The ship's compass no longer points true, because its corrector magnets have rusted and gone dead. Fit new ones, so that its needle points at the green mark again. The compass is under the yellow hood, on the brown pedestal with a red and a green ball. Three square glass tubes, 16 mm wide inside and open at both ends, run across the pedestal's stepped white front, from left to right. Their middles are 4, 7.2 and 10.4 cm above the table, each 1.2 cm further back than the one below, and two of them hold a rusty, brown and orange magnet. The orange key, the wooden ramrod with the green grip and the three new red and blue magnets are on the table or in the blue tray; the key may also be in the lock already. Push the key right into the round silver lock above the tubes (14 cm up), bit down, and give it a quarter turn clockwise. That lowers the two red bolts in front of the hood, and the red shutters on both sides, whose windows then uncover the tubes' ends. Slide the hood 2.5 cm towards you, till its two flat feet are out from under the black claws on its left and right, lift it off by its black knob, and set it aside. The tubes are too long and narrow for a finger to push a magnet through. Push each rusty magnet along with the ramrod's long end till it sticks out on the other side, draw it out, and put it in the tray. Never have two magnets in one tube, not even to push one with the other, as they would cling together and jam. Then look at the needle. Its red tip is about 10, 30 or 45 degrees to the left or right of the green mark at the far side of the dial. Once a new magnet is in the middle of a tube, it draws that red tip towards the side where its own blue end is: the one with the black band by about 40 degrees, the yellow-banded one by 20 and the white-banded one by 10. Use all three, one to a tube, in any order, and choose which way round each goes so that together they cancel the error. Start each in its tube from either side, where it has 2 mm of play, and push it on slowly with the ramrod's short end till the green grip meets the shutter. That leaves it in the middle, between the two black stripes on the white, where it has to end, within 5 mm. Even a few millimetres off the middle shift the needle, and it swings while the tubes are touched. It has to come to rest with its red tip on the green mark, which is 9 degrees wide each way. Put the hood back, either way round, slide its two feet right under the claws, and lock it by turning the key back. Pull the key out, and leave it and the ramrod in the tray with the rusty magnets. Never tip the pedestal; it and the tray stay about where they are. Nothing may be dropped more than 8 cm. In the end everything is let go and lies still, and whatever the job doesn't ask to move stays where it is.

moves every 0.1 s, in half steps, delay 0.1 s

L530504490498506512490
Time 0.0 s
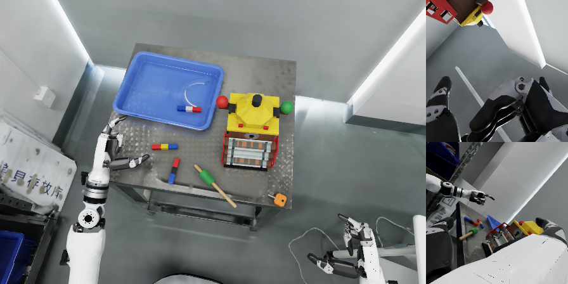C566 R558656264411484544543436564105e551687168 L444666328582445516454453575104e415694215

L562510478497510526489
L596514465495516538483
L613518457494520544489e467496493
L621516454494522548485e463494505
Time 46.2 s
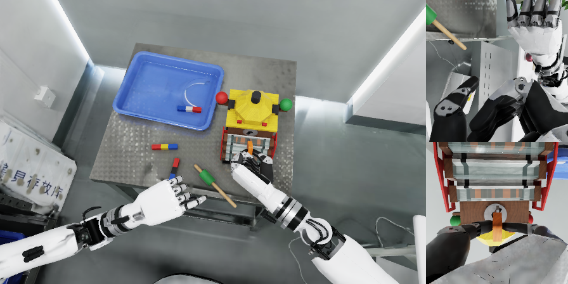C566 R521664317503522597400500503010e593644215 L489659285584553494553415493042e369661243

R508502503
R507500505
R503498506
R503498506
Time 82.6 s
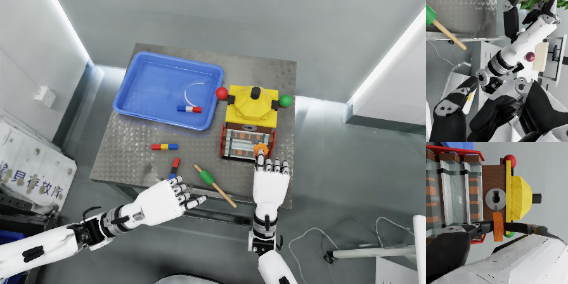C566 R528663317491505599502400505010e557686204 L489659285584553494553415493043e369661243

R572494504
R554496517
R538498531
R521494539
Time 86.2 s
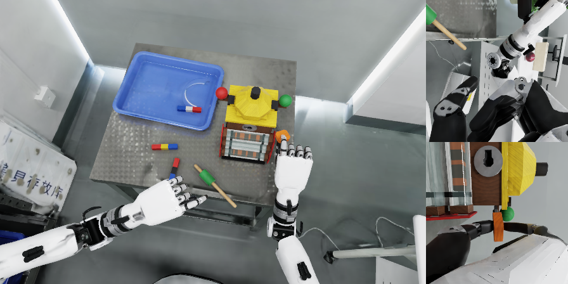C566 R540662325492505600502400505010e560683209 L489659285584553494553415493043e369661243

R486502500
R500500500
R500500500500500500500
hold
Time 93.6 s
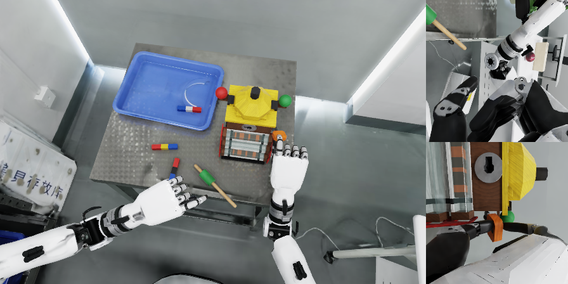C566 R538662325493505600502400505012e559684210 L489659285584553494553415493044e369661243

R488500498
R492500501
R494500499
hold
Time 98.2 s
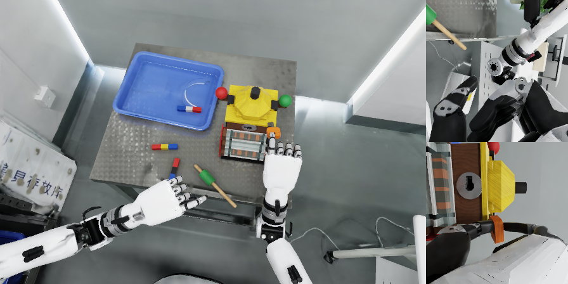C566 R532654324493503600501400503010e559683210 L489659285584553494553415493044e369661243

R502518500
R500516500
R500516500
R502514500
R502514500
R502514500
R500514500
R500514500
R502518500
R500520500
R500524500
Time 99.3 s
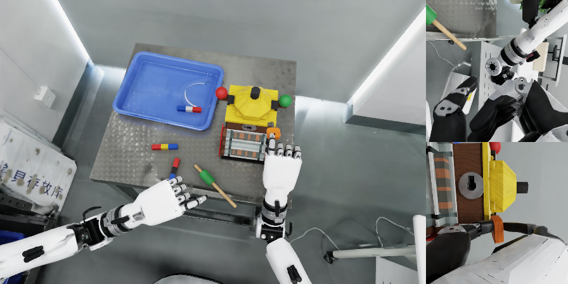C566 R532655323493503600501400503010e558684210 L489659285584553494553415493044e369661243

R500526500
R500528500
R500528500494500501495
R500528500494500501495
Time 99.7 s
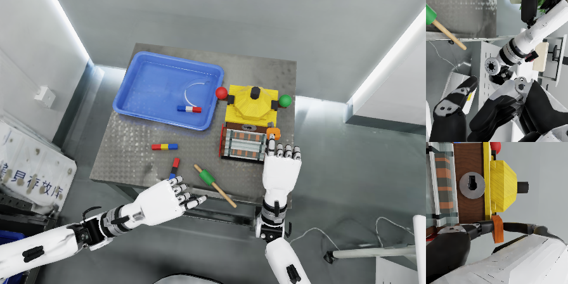C566 R532655323493502600501400502010e558684210 L489659285584553494553415493044e369661243

R500526500494500501495
R500500500500500500495
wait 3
R500506500
R500510500498498500495
R500514500
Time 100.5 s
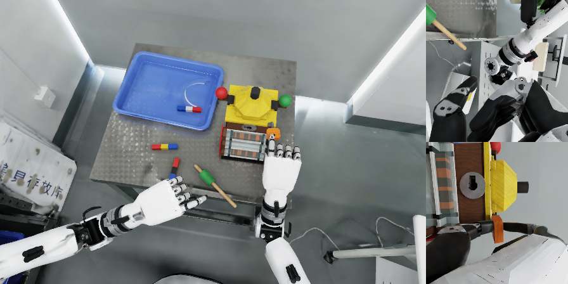C566 R532655323493501600501400501010e558684210 L489659285584553494553415493044e369661243

R502516500496498499495
R502520502494498499495
R502522502492498499495
R502526502492498501495
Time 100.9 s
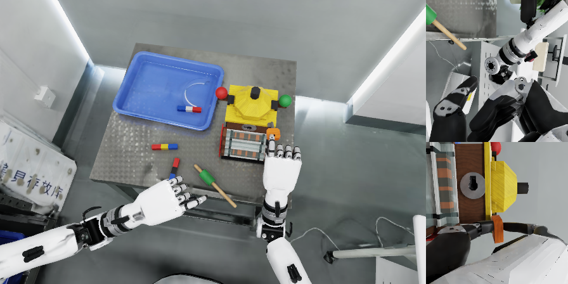C566 R532656323491501600501400501010e558684210 L489659285584553494553415493044e369661243

R502528502492498501495
R502528502492500501495
R502528502492500499495
R502528502492500501495
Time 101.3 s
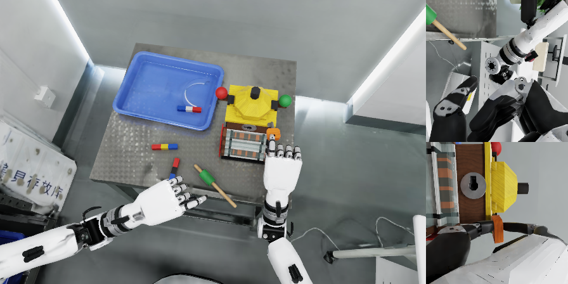C566 R532656323491501600501400501010e559684210 L489659285584553494553415493044e369661243

R502528502492500501495
R502528502492500501495
R502528502492500501495
R502528502492500501495
R502528502492500501495
R502518502492500501495
R502508502492500501495
R500500500494500499495
R500494500
R500496498
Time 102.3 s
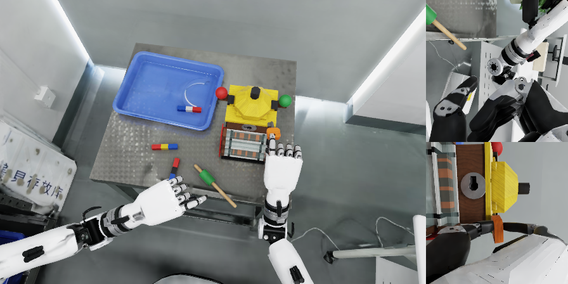C566 R532655323491505599501400505010e560683209 L489659285584553494553415493044e369661243

hold
hold
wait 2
R496496485
R490494470
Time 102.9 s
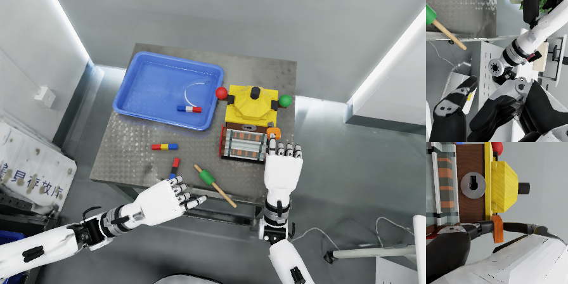C566 R532655323491505599501400505010e560683209 L489659285584553494553415493044e369661243

R475510474504502499495
R466526485508504497495
R456534496510506499495
R455534502510506499495
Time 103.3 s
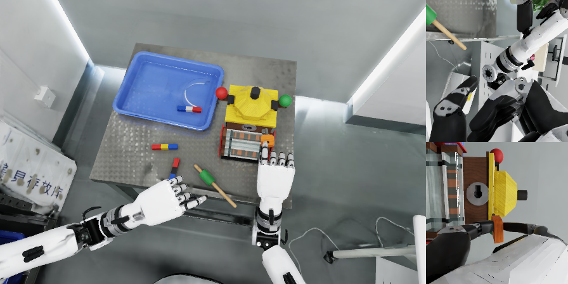C566 R527657319493501600498400500010e557685207 L489659285584553494553415493044e369661243

R451534505510506499495
R453534506512506498495
R466522514508502499495
R483512522
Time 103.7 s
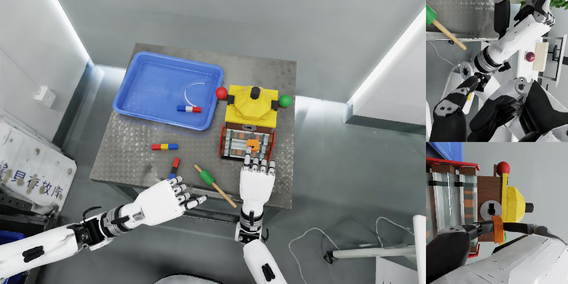C566 R518665319497493600496400493010e546688211 L489659285584553494553415493044e369661243

R494498515e476502511
R499496506e484504502
R496502499
hold
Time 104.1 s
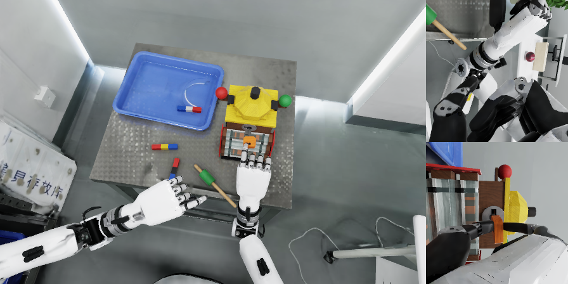C566 R518664321497492600496400492010e542689212 L489659285584553494553415493044e369661243

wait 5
R500498502
R499496504502502500495
R499496506
R499496506
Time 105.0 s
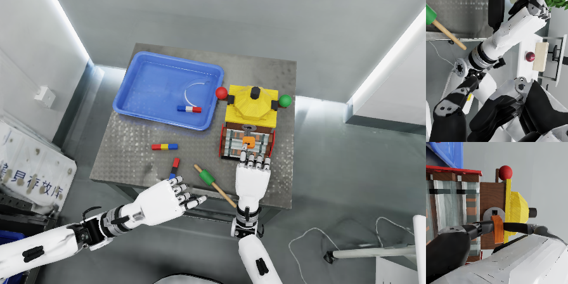C566 R517665322497492600496400492010e541689213 L489659285584553494553415493044e369661243

R501496506
R501496506
R501496506
R501496506
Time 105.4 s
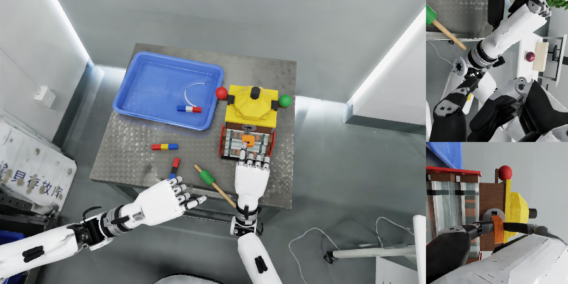C566 R517664323497492600496400492010e541688214 L489659285584553494553415493044e369661243

R501498506
R503498506
R503498506
R503496506
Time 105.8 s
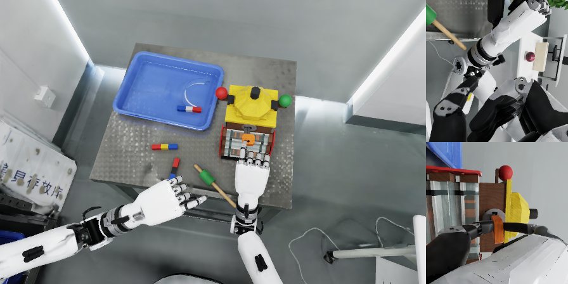C566 R518665324498492600496400492010e541688214 L489659285584553494553415493044e369661243

R501496506
R501498506
R501498506
R501498506
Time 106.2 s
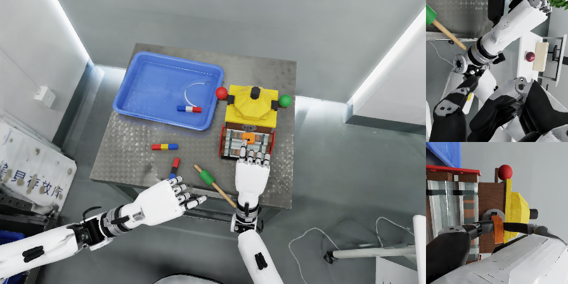C566 R518664324498491600496400491010e540688215 L489659285584553494553415493044e369661243

R501500506
R501500506
R501500508
R501500508
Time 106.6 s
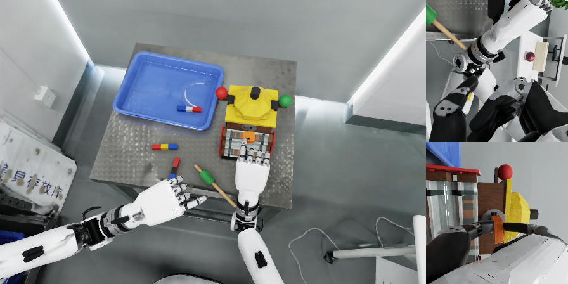C566 R518664325498491600496400491010e540688216 L489659285584553494553415493044e369661243

R501500506
R501500506
R501500506
R501500506
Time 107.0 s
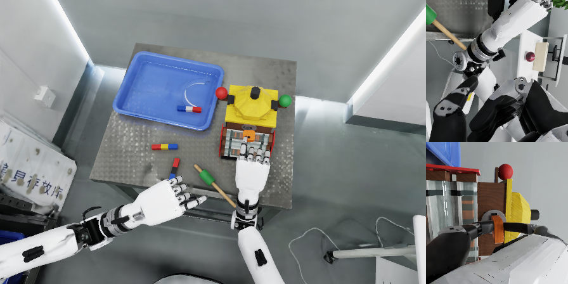C566 R518664326498491600496400491010e540687217 L489659285584553494553415493044e369661243

R501500506
R501500508
R501500506
hold
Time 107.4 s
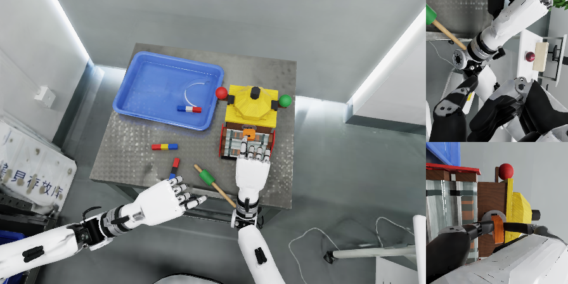C566 R518664327498491600496400491010e539687218 L489659285584553494553415493044e369661243

R500500500
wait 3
R500500498500500500515
R500500498500500500515
R499500496500500500516
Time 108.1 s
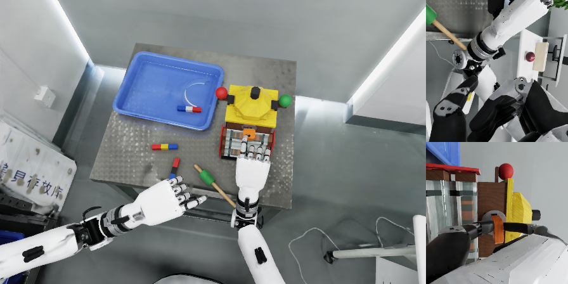C566 R518664327498491600496400491011e539687218 L489659285584553494553415493044e369661243

R499500494500500498509
R501502496500500498506
hold
hold
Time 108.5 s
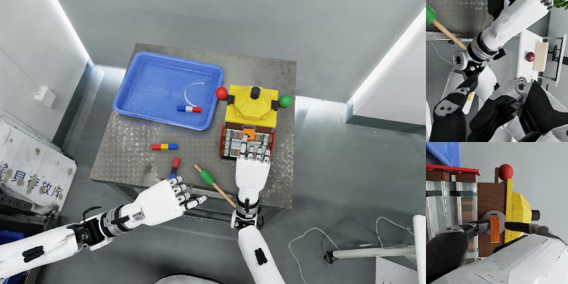C566 R518664327497491600496400491018e540688216 L489659285584553494553415493044e369661243

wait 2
R496500471
R493500445
R493496445494498503500
R499490460487496506500
R501464480476490511508
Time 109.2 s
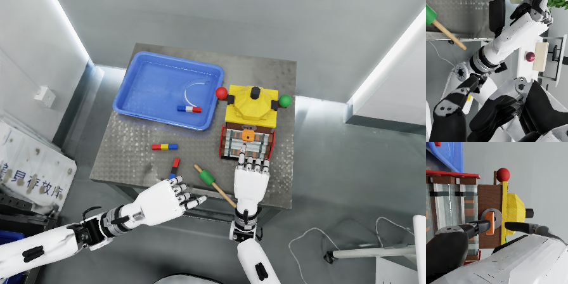C566 R516662318496495600499400495018e545689209 L489659285584553494553415493044e369661243

R505448497468486516508
R507438505470486514507e543488494
R506444513474488513505e531486508
R504448517476488513506
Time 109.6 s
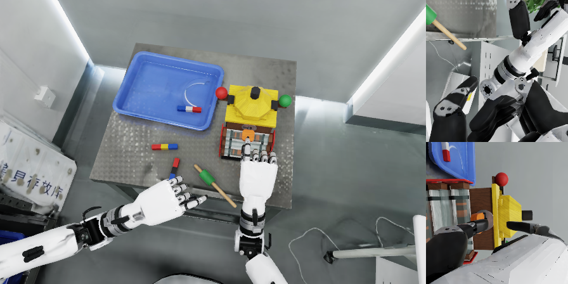C566 R517655319487516598508402517024e552687207 L489659285584553494553415493044e369661243

R504446519476488513505
R507442525476488513506
R508442529478488513505
R508440533478488513506
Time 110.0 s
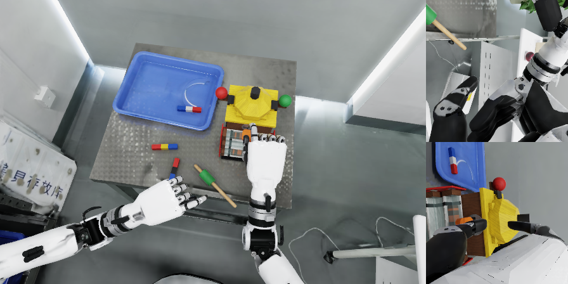C566 R518646324475535590516410540028e558682215 L489659285584553494553415493044e369661243

R506442533476488513505
R506432543465484517505
R509422552457478522500
R511414552454478524505
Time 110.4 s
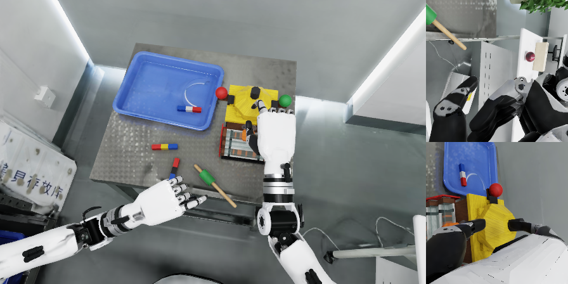C566 R520640331461552576521425563031e561674226 L489659285584553494553415493044e369661243

R509422550452478524500e503398597
R510442548452478526500e495400584
R504460547452478528500
R505486541459480523500
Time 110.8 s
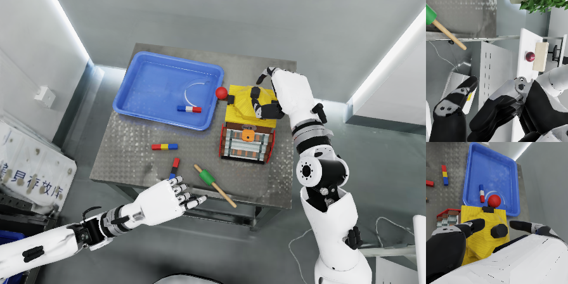C566 R522631341440566544520459589032e562656243 L489659285584553494553415493044e369661243

R505494537465484519500
R503520525476490513500
R500528514489494507500
R495524503
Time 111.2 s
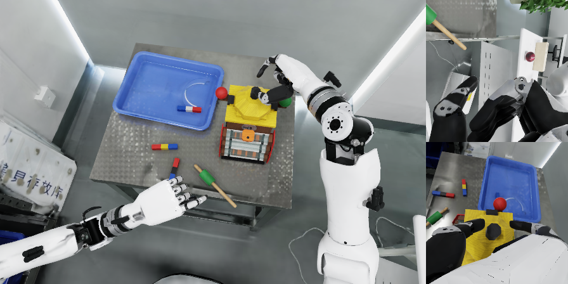C566 R523634347429566524515481597033e560645250 L489659285584553494553415493044e369661243

R498510500
hold
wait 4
R498514500
R500530500500502500500
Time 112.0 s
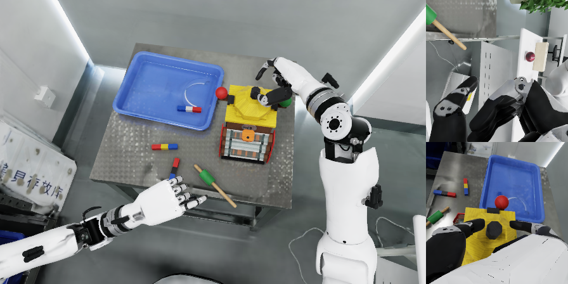C566 R523636347428566522514482597033e560646250 L489659285584553494553415493044e369661243

R500540500
R502536500
R502522500
R500508500
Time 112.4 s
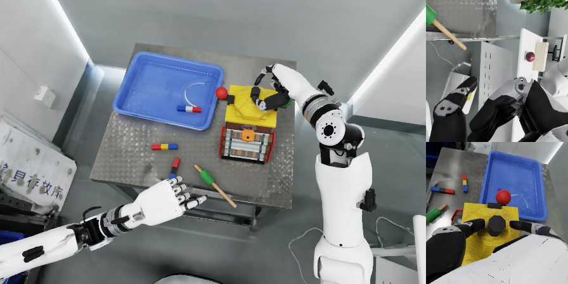C566 R523642347428566522514483597033e560649249 L489659285584553494553415493044e369661243

R500502500500500500464
R500500500500500500464
R502502500500500500484
R502500500500500500484
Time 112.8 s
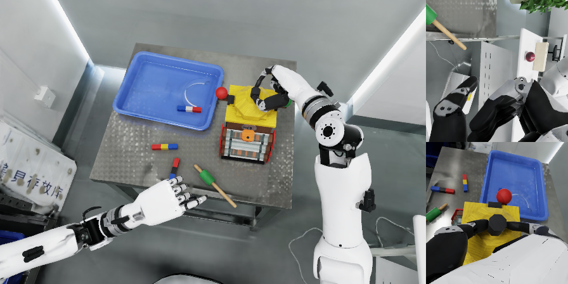C566 R523642347428566522514483597022e560650248 L489659285584553494553415493044e369661243

R500500500500500500484
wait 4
R501500496
R499500492
R499502490
R501502490
R502502488
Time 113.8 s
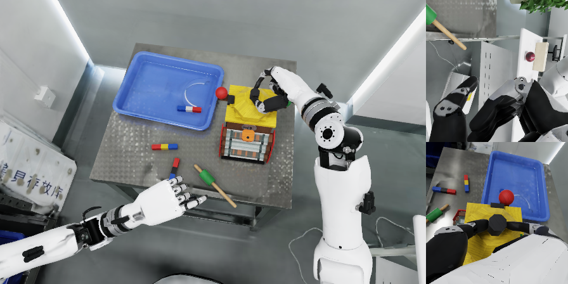C566 R523642345428566522514483597022e560650248 L489659285584553494553415493044e369661243

R502500488
R502502488
R501502490
R501502490
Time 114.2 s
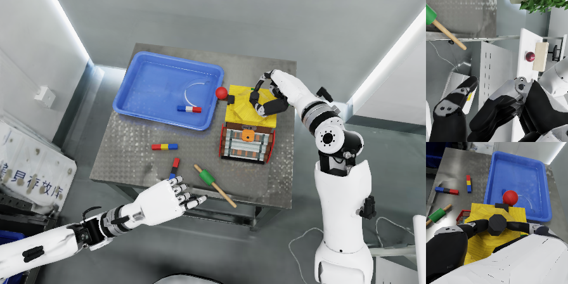C566 R522642343428566522514483597022e561652247 L489659285584553494553415493044e369661243

R502500488
R502500488
R502502488
R501502494
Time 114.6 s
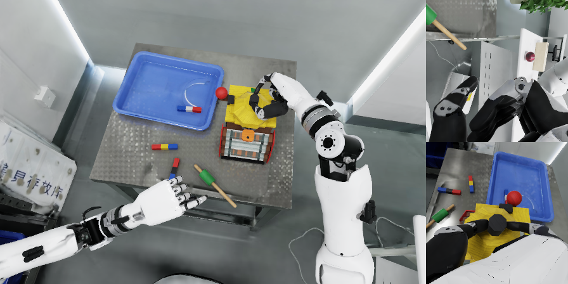C566 R522642341428566522514483597022e562653246 L489659285584553494553415493044e369661243

hold
hold
hold
R502476500
R502450500
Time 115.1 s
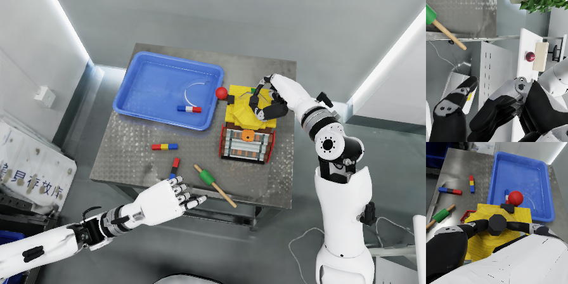C566 R522642341428566522514483598022e562652246 L489659285584553494553415493044e369661243

R509440509502504498490
R516448518502508498490
R538456529502514500490
R557456540502520500490
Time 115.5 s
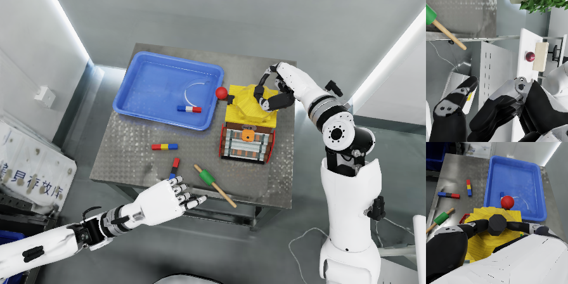C566 R525633343429566525518483597022e562646249 L489659285584553494553415493044e369661243

R584442534502520500490
R600424522502514498490
R612416519502514498490
R612418519502514500490
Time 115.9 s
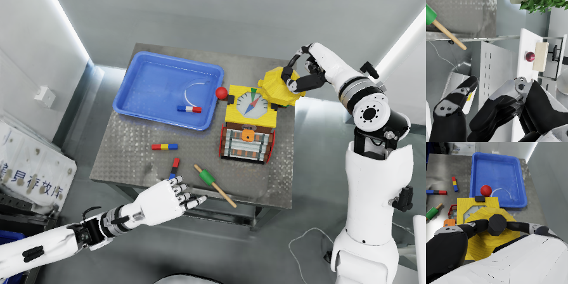C566 R542623349433566533530484594022e565636250 L489659285584553494553415493044e369661243

R609456529502518500490
R606492541504520501490
R565558545502518500490
R528596544500514500490
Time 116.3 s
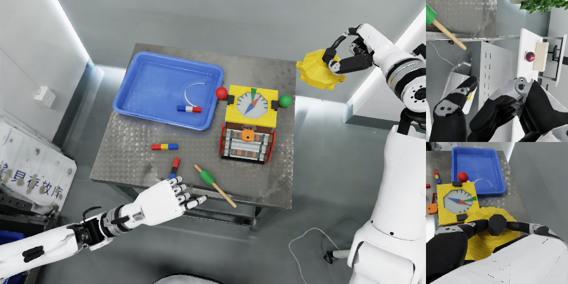C566 R565620357439565544543481588022e566628251 L489659285584553494553415493044e369661243

R498630542496510501490
R492638541496510501490
R483636538498508502490
R477634537498508502490
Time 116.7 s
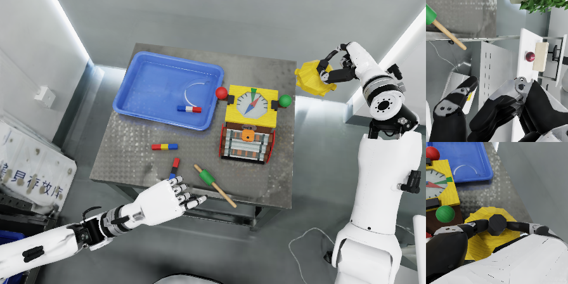C566 R565644366442565549550481584022e562636252 L489659285584553494553415493044e369661243

R459632531498512502490
R442626524498512502490
R433612515498510502490
R438600510496510501490
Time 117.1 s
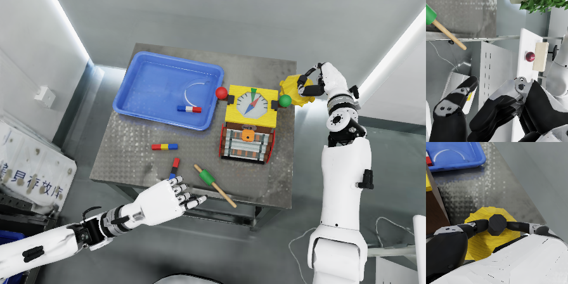C566 R558667371447566554558482579022e554645253 L489659285584553494553415493044e369661243

R457582506
R471576502
R488554500
R492538499
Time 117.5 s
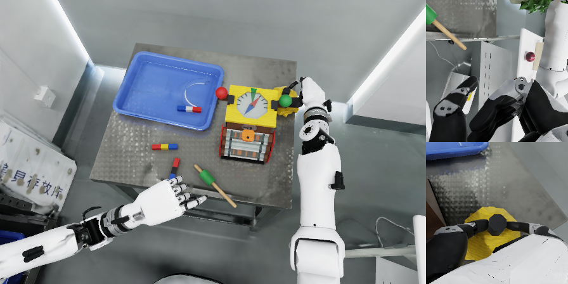C566 R553680372449566555560482578022e548650253 L489659285584553494553415493044e369661243

R494514501502500502522
R496504501502500502522
R496500501500500500516
R496500501500500500505
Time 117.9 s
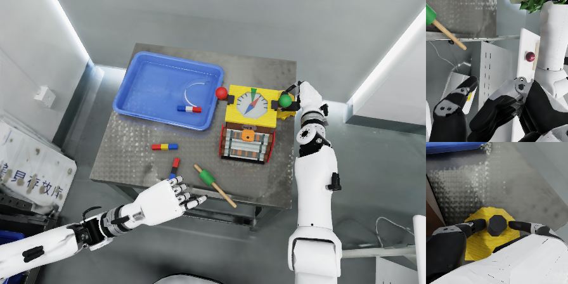C566 R553684372449566555561483578031e547650253 L489659285584553494553415493044e369661243

R496498501
hold
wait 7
R504468499500500500505
R506438499500500500505
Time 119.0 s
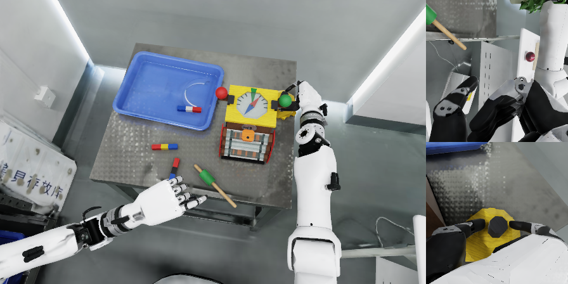C566 R552683372448566555560483578032e548650253 L489659285584553494553415493044e369661243

R549418499501498490530
R585416497502496484529
R585390501502498484532
R562374502502498484521
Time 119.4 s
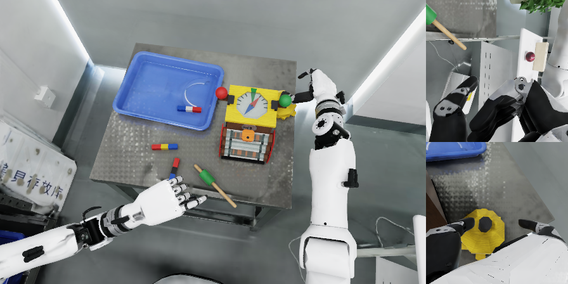C566 R560668371451569553557480580062e552644254 L489659285584553494553415493044e369661243

R516368512504496482524
R490378517504496482517
R434438525502496484515
R395490530502496484510
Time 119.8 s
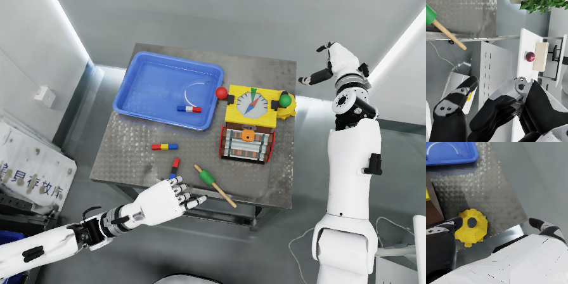C566 R562647374458574553553472580089e553633257 L489659285584553494553415493044e369661243

R365522528500494486507
R363520526500492488500
R380516518499494490500
R401512513499496492500
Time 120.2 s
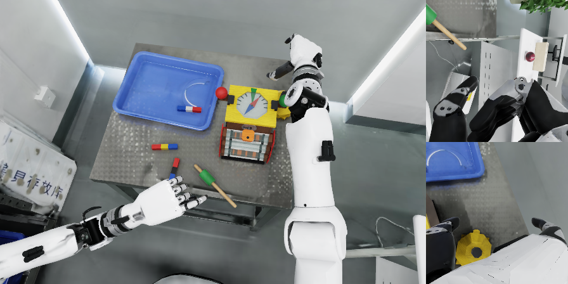C566 R540649379464578552547467582094e542632261 L489659285584553494553415493044e369661243

R442526508
R475542503
R496536499
R500522498
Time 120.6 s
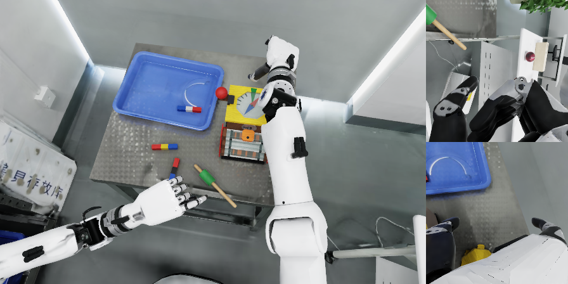C566 R530654380466579551545466582094e534632262 L489659285584553494553415493044e369661243

R500506500
hold
hold
hold
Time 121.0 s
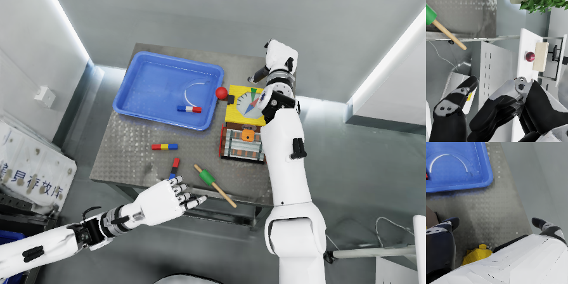C566 R530655380466579551545466582094e534633262 L489659285584553494553415493044e369661243

hold
R501500496
R499500490
R503504490
R505510491
R506508489
